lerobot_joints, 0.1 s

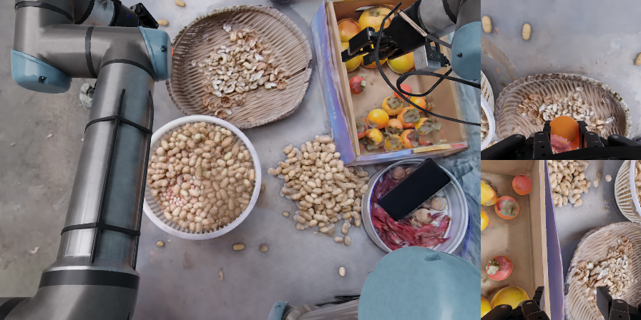R joints 61 -67 82 -94 -69 -29, 635 -304 198, 3 41 -91, 3 91 41, 62. L joints 82 -58 77 -112 -121 84, 700 109 176, -3 -52 -85, 100 -5 0, 32. Camera 354 39 884, 13 -9 -99, -13 -99 7
{"right_j1.pos": 60.5, "right_j2.pos": -66.8, "right_j3.pos": 81.6, "right_j4.pos": -94.2, "right_j5.pos": -68.5, "right_j6.pos": -29.1, "right_grip.pos": 71, "left_j1.pos": 82.4, "left_j2.pos": -57.6, "left_j3.pos": 77.3, "left_j4.pos": -112.3, "left_j5.pos": -121.3, "left_j6.pos": 84.4, "left_grip.pos": 36}

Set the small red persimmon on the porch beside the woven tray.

{"right_j1.pos": 60.2, "right_j2.pos": -64.7, "right_j3.pos": 85.8, "right_j4.pos": -107.5, "right_j5.pos": -84.0, "right_j6.pos": -29.9, "right_grip.pos": 71, "left_j1.pos": 84.6, "left_j2.pos": -53.2, "left_j3.pos": 80.2, "left_j4.pos": -119.2, "left_j5.pos": -113.6, "left_j6.pos": 84.3, "left_grip.pos": 0}
